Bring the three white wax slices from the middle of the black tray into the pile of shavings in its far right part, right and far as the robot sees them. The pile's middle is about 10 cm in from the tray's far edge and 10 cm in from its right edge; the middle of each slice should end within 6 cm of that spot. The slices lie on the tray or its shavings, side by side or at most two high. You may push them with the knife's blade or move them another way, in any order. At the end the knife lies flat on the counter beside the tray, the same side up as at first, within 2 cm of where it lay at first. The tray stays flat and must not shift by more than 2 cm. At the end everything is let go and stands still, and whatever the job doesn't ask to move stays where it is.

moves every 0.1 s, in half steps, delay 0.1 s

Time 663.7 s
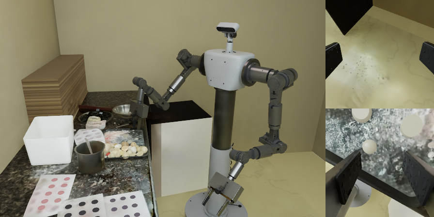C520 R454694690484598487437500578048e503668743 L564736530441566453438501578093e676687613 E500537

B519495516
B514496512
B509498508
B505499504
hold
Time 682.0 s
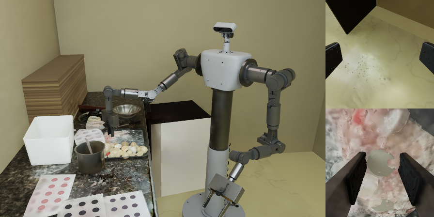C520 R410711693499600500435500576036e481643722 L565736527443566451436501577093e675687613 E500537

R500502500500500500514
R500500500500500500506
hold
hold
hold
R500486500500500500511
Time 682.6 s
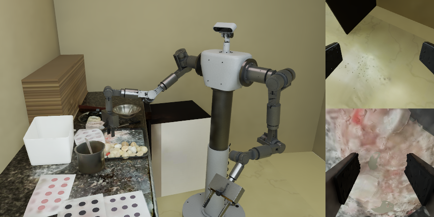C520 R410711693500600500435500576053e481643722 L565736527443566451436501577093e675687613 E500537

R500470500500500500511
R506450505
R512432510
R523428519
R532430527
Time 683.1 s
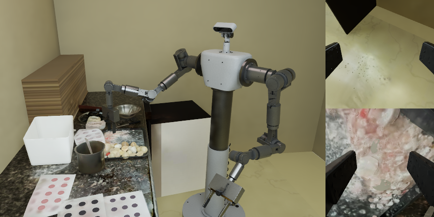C520 R413695697500600499435500576060e482643721 L565736527443566451436501577093e675687613 E500537

R533448525
R532464524e508520509
R517482514e502514510
R503496505
hold
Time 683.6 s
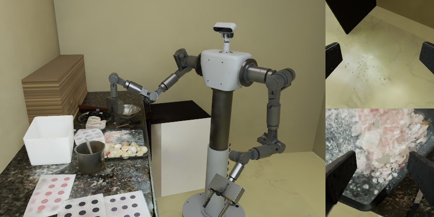C520 R418689700499600499435500576060e484645720 L565736527443566451436501577093e675687613 E500537

hold
hold
hold
hold
hold
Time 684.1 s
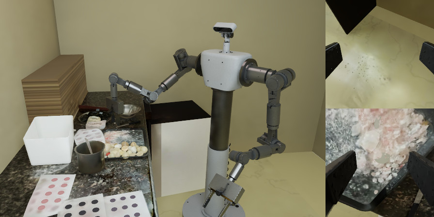C520 R418689700499600499435500576060e484645720 L565736527443566451436501577093e675687613 E500537

hold
hold
hold
hold
hold
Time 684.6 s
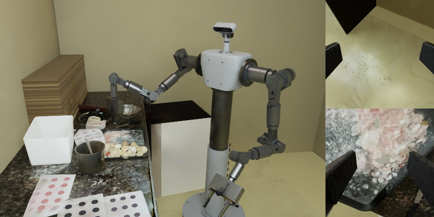C520 R418689700499600499435500576060e484645720 L565736527443566451436501577093e675687613 E500537

hold
hold
hold
hold
hold
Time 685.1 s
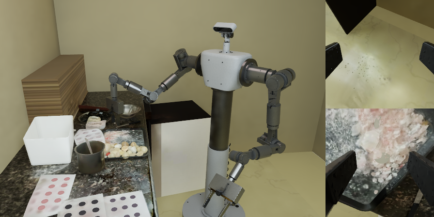C520 R418689700499600499435500576060e484645720 L565736527443566451436501577093e675687613 E500537

done
